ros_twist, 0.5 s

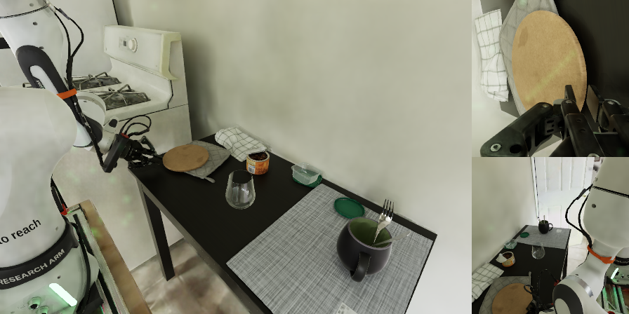R 358 317 39, 78 -22 -59, -56 16 -81, 20. Camera 94 -430 518, 56 63 -53, 75 -66 1

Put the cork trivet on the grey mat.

twist: {linear: {x: -0.001, y: 0.000, z: 0.000}, angular: {x: 0.00, y: 0.00, z: 0.00}}
gripper: {position: 0.021}
